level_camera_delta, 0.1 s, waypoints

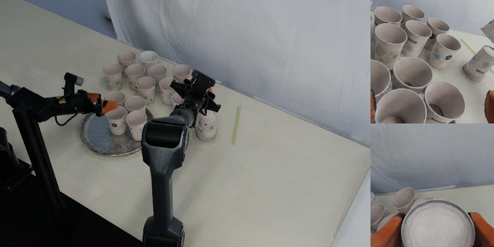R 47 1009 1117, 21 34 92, 87 36 -33, 55. L -252 1043 1091, 78 36 52, 63 -36 -69, 96. Camera 1215, 0 72 69, 100 0 0

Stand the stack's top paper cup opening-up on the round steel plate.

R484503501506500515494 L513477502490498489501
